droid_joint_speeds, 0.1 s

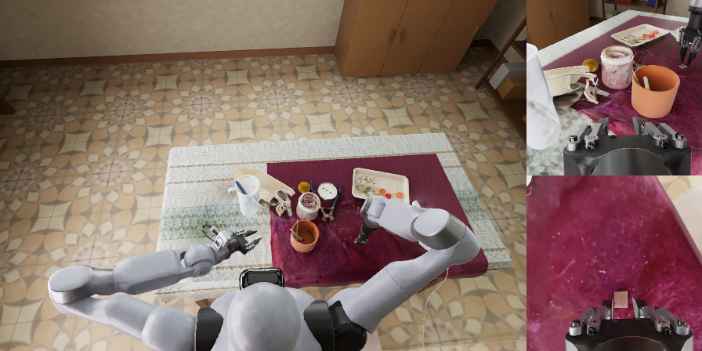R joints -96 -45 21 103 -110 20 30, 367 -441 23, -1 0 -100, -86 51 1, 28. L joints -33 -21 83 -140 -85 20 -21, 368 1 148, 47 -67 -57, -82 -57 0, 35. Camera -97 5 1281, 55 -3 -83, -7 -100 0

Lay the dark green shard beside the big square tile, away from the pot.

[-0.08, 0.02, 0.18, -0.57, 0.66, 0.34, 0.25, 0.68, 0.00, 0.00, 0.00, 0.00, 0.00, 0.00, 0.00, 0.60]
